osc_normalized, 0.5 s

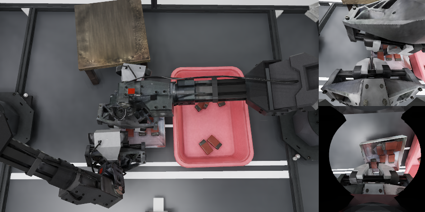R -11 78 70, -10 6 -99, -10 -99 -5, 24. L -31 110 54, 75 4 -66, 5 -100 0, 2. Camera -172 0 795, 29 -1 -96, 0 -100 1

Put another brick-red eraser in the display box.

[0.006, -0.070, -0.011, 0.027, 0.007, -0.006, 0.56, -0.003, 0.001, 0.000, -0.004, 0.002, -0.001, 1.00]
